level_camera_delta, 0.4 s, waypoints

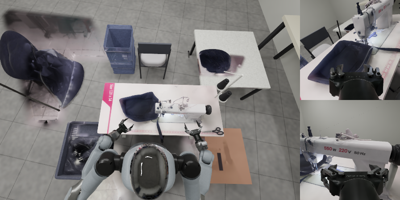R 365 1169 248, -22 27 94, 97 -3 23, 102. L -144 1204 256, 55 52 65, 61 28 -74, 68. Camera 1337, 2 94 35, 100 -2 0

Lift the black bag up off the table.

L577511501510529511485
